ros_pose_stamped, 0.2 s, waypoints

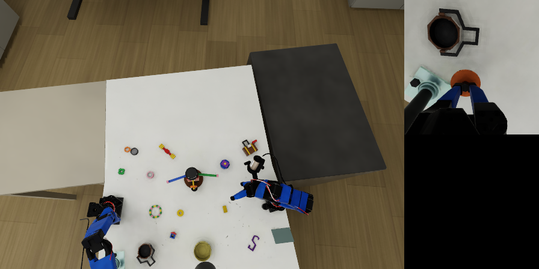R 49 -181 68, 22 52 -83, 36 -83 -43, 114. L -229 214 63, 1 1 -100, -76 -65 -2, 13. Camera -25 -43 894, 33 -1 -94, -8 -100 -1
right_pose: {position: {x: 0.0487, y: -0.1812, z: 0.0677}, orientation: {x: -0.944, y: -0.148, z: -0.155, w: 0.250}}
right_gripper: {position: 0.1138}
left_pose: {position: {x: -0.2287, y: 0.2141, z: 0.0633}, orientation: {x: -0.908, y: 0.420, z: -0.003, w: 0.008}}
left_gripper: {position: 0.0126}

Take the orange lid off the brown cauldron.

left_pose: {position: {x: -0.2356, y: 0.2207, z: 0.0582}, orientation: {x: -0.904, y: 0.428, z: -0.004, w: 0.009}}
left_gripper: {position: 0.0000}
